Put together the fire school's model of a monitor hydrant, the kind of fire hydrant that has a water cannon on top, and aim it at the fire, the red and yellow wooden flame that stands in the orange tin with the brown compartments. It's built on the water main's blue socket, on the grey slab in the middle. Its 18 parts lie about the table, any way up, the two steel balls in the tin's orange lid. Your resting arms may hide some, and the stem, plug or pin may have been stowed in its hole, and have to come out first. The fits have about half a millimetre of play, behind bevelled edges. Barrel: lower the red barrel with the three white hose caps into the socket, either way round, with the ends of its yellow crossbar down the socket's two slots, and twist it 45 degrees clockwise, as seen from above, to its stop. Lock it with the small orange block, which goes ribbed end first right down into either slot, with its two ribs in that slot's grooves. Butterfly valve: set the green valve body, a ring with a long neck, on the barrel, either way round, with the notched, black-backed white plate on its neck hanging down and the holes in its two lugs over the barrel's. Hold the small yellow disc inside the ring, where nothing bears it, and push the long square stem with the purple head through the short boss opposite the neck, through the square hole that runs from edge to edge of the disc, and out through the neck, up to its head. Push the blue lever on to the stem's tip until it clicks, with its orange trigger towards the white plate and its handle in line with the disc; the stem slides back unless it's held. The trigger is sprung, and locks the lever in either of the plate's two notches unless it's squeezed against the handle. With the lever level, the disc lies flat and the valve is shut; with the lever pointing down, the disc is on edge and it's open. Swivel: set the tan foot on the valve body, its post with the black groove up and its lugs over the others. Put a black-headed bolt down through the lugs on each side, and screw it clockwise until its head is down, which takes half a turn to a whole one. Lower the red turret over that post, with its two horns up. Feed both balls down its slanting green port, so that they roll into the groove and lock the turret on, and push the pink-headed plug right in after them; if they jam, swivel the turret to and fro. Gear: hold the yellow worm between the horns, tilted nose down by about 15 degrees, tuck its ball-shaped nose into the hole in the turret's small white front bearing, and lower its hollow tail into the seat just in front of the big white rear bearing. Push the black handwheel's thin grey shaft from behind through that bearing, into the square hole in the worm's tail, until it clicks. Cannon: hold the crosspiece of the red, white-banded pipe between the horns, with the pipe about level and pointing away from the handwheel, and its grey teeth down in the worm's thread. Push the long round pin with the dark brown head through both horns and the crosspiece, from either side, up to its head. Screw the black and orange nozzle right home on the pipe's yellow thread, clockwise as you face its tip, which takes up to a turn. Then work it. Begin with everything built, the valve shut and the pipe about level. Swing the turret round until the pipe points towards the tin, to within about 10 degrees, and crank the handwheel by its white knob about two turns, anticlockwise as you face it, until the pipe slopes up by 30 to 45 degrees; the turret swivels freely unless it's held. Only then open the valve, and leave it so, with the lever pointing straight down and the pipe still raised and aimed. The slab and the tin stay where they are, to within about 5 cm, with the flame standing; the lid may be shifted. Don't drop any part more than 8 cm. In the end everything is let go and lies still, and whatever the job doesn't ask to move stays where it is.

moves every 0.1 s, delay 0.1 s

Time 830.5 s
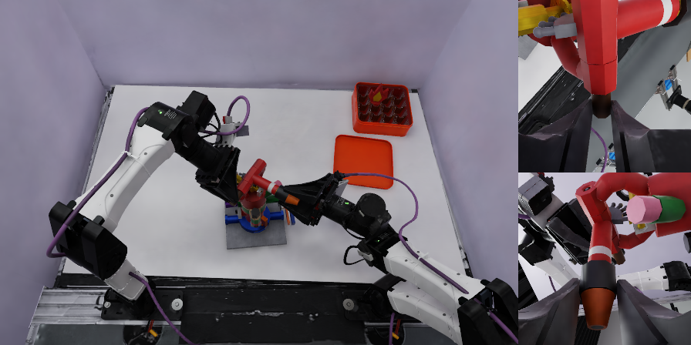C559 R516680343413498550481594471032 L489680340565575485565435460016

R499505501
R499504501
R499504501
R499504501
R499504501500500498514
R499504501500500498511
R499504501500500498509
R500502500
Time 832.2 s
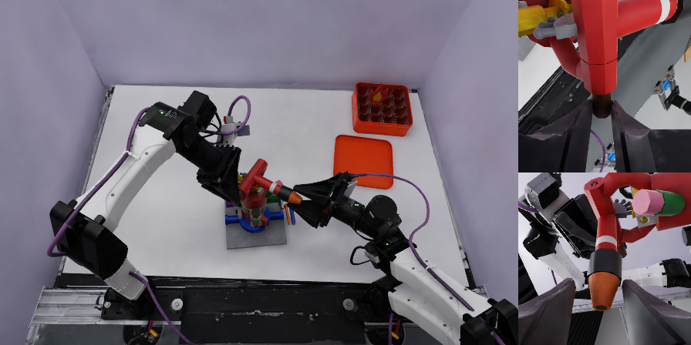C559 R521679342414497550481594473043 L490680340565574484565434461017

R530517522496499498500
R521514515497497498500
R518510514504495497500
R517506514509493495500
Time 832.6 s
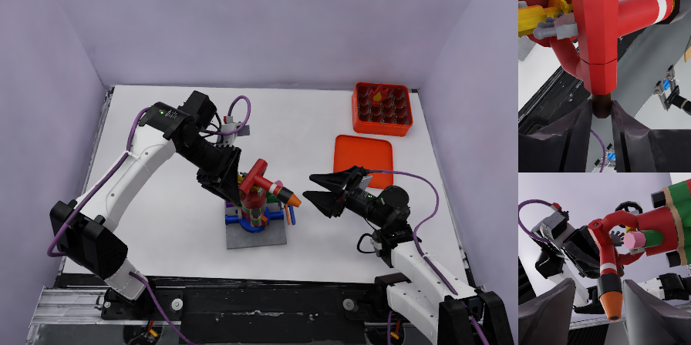C559 R531685352417502556481593468043 L490680340565574484565435461017

R515499512513494495500
R514498514518495492500
R508495508523494489500
R508497509527494486500
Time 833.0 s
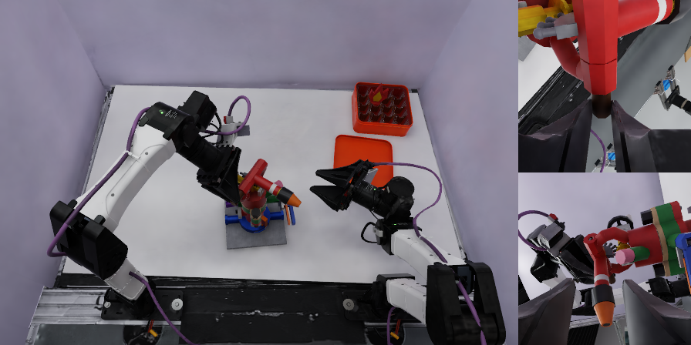C559 R536688357417503555485595472043 L490680340565574484565435461017

R509501511527496485500
R507502509528496484500
R506503507528497484500
R505503507528497483500
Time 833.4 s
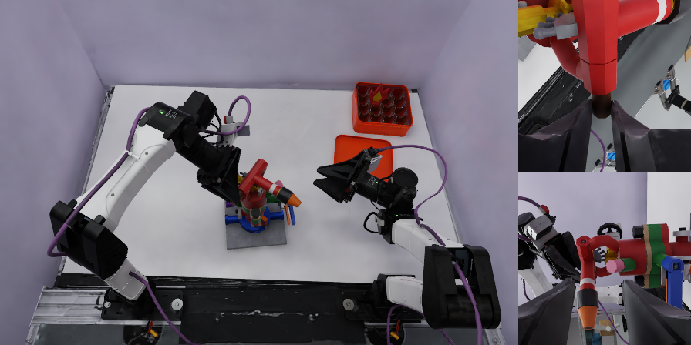C559 R538688361415501552500600497043 L490680340565574484565435461017

R506503507528498483500
R505503507527498483500
R505505507525498484500
R504507506521498485500
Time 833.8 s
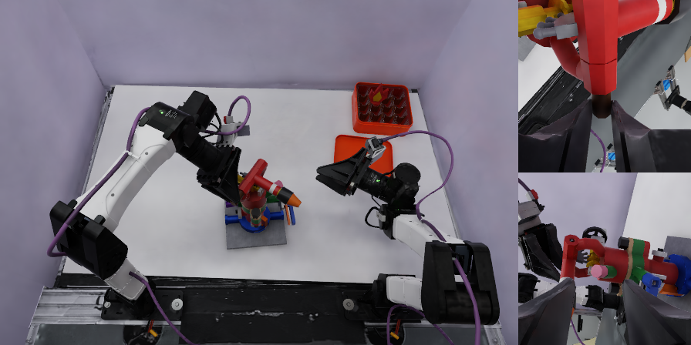C559 R539688363414500552513597521043 L490680340565574484565435461017

R504508505518498487500
R504507504516499488500
R504507503514499489500
R504506504515499489500
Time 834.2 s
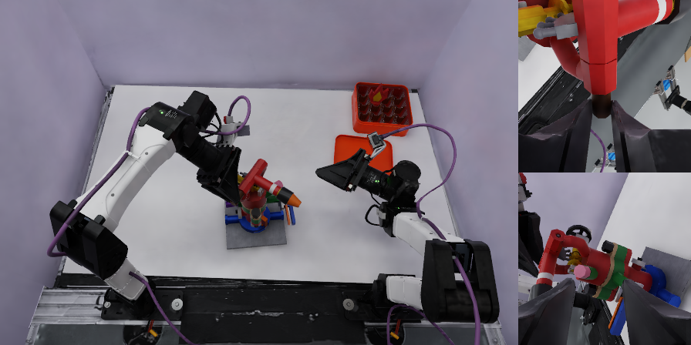C559 R540690365414501551525587541043 L490680340565574484565435461017

R503504504517499488500
R503502504518499488500
R502502504518499487500
R503501504518500488500
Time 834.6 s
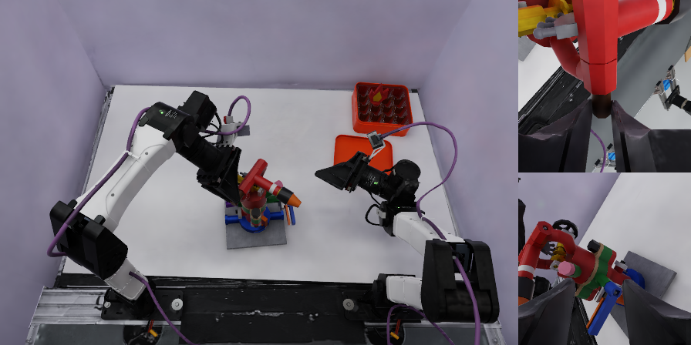C559 R540691366414502551533578553043 L490680340565574484565435461017

R502500503518500488500
R501499502519500488500
R500499501519499488500
R500499501518499488500
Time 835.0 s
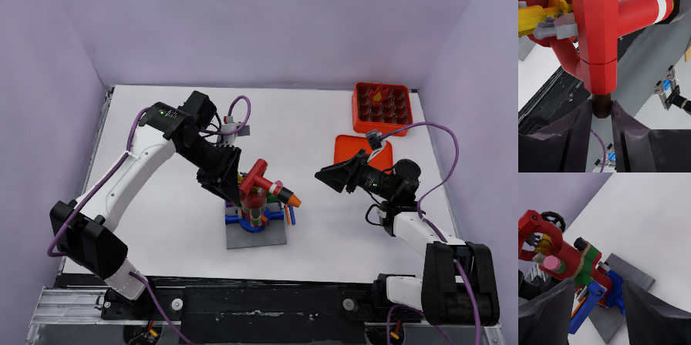C559 R541692367414502551541562567043 L490680340565574484565435461017

R500499501518500488500
R500499501518500488500
R500499501518500488500
R500500500518500487500
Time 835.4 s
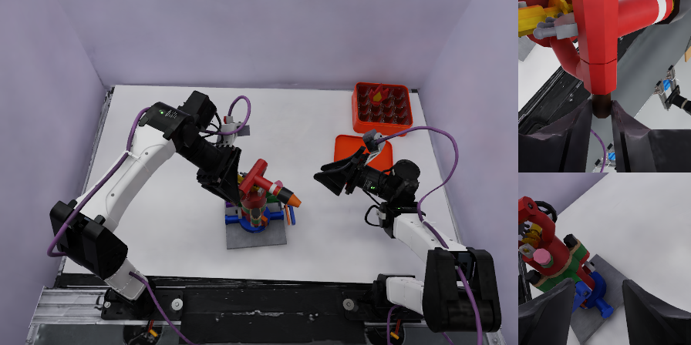C559 R540691367414502550546544577043 L490680340565574484564435461017

R500501500518501487500
R498500498516500488500
R497500496515500489500
R497502495515500489500
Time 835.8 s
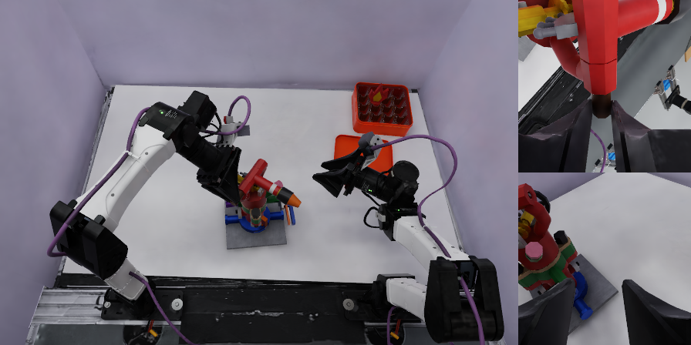C559 R540690367414502550549523584043 L490680340565574484564435461017

R498502495517500487500
R498504494519500486500
R498506494519500485500
R497508493520501484500
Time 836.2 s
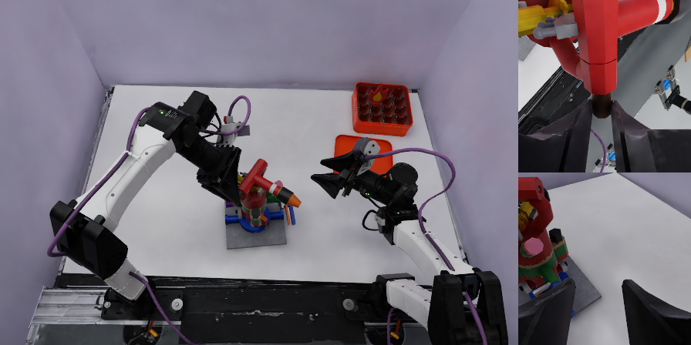C559 R538687366413501550550499587043 L490680340565574484564435461017

R497509492519501484500
R497510491519501484500
R498509492519502484500
R498510491519502484500
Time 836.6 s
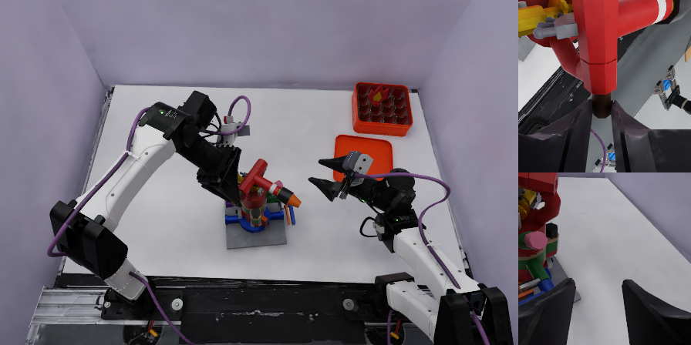C559 R536685364413501549547475585043 L490680340565574484564435461017

R497510491519502483500
R496509490519502483500
R496509489519502483500
R496510488519503483500
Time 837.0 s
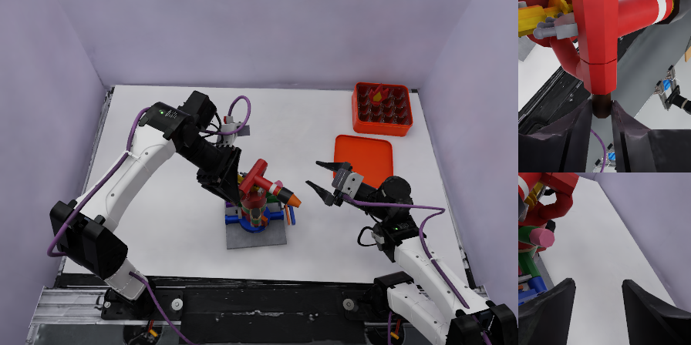C559 R534683360413501549542449575043 L490680340565574484564435461017

R496510488519503483500
R495509487519504483500
R494509487519504482500
R493509484518504482500
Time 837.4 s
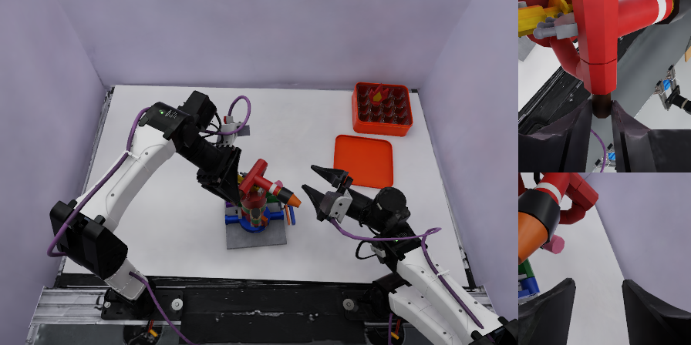C559 R530680355412500548533427560043 L490680340565574484564435460017

R493509483518505482500
R491508481516505483500
R491508482513506485500
R494510486509507487500
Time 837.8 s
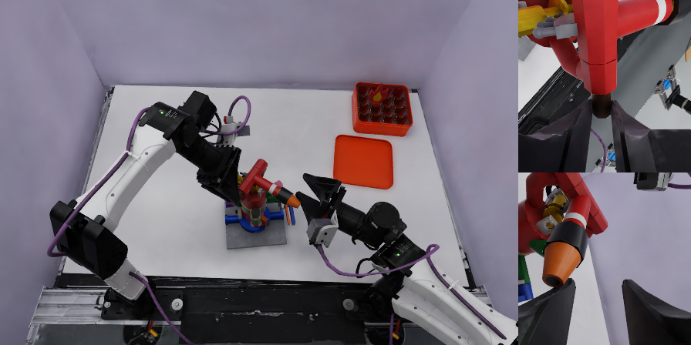C559 R525676347413501548521410539043 L490680340565574484564435460017

R492509486504505491500
R491506485501503494500 L501499502499497500490
R490504484498501496500 L502499502499496500490
R490502485497499498500 L502499502498496500490
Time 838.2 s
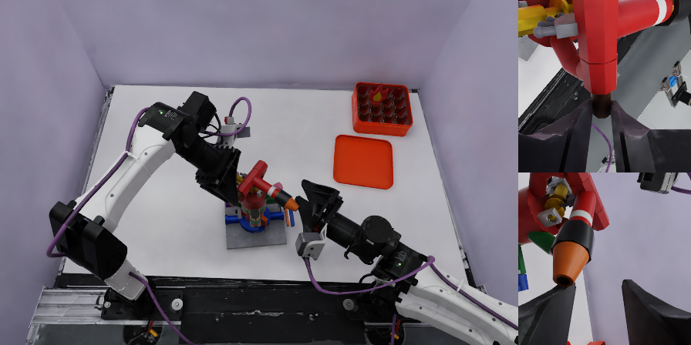C559 R524677344417503556517406530043 L489680340565574484563436457016

R489498485497496500500 L503499502498496500490
R494493491 L502499500498497500490
R498493495498501502500 L502499500498498500490
R497493495498500502500
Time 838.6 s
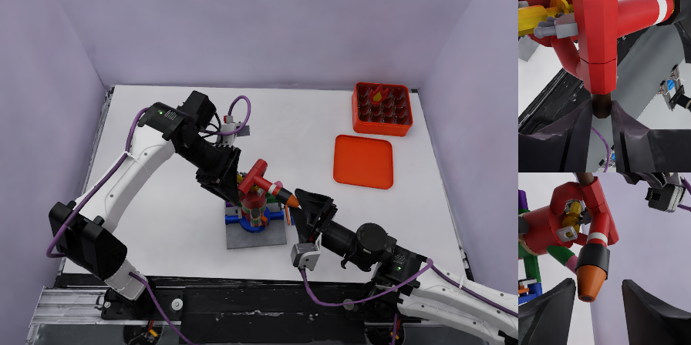C559 R521678338415506552513406531043 L490680340565575485564436458016

R497493495
R499494497
R499495499
R501497501
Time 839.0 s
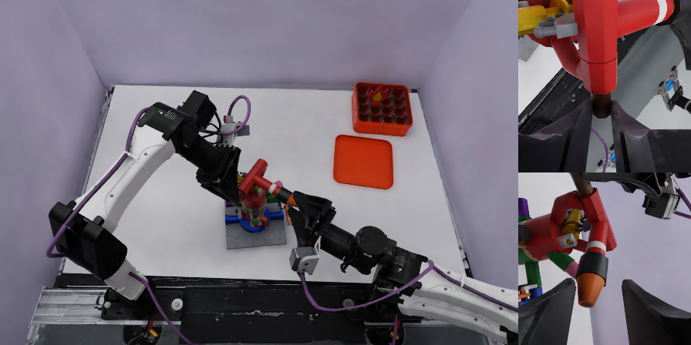C559 R519676336414505551513406530043 L490680340565575485565436459017

R501498501
R501498501
R500498501
R500497501
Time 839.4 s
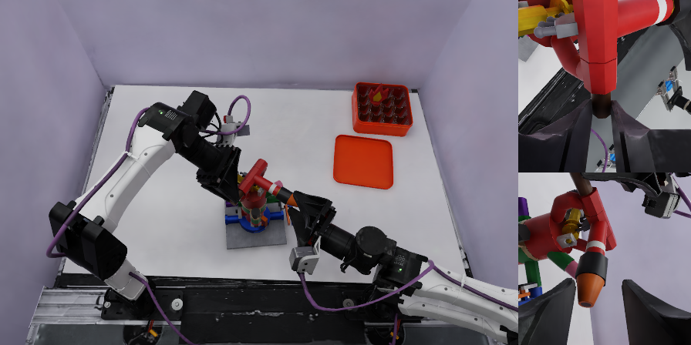C559 R520676336415505552513406531043 L490680340565574485565435460016

R500498501
hold
hold
hold
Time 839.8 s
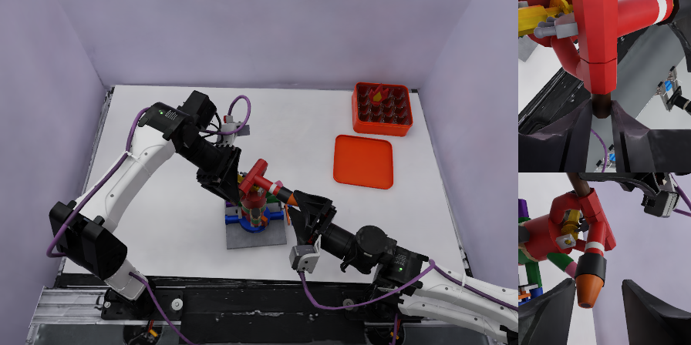C559 R520676336415505552514406533043 L490680340565574485565435460016

hold
hold
R497499503501498507500
R494498506502497514500
R491501510502498513500
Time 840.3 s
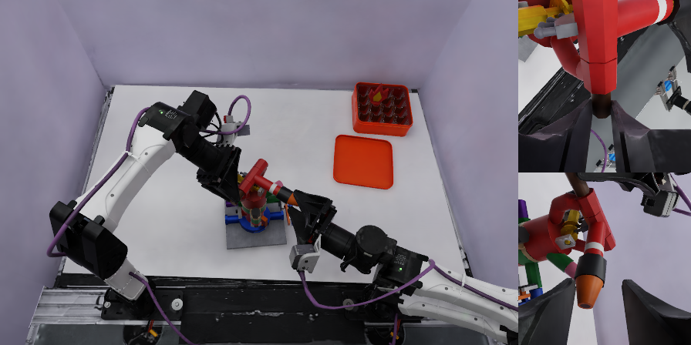C559 R519675336415504552516407533043 L490680340565574485565435460017

R490505511502498509500
R491501509502499506500
R493502507502498504500
R493504505501498503500 L502500496
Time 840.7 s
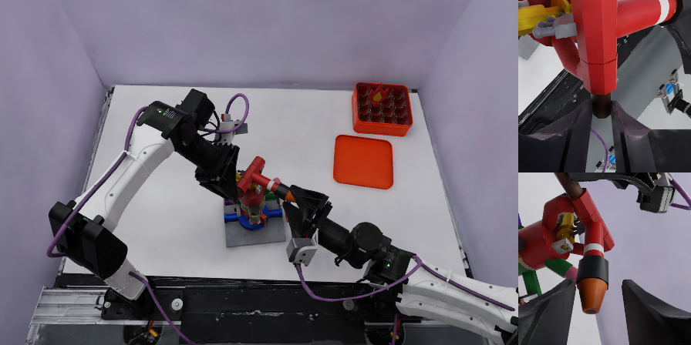C559 R517676340415498553523408533043 L489680342564576487567437461017

R493506505501498501500 L503500494499502498490
R492508505 L503500494498502498490
R492509506500498499500 L504500493498503498490
R492510505 L505500492498503497490
